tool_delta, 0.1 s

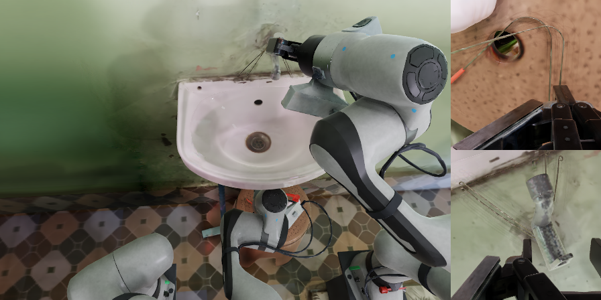R 140 472 531, -33 58 75, -91 -39 -10, 55. L 169 1115 408, 3 96 27, -64 22 -73, 2. Camera 1511, 3 86 51, 100 -4 0

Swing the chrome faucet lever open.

R496503500500500500501 L501500501499501498498
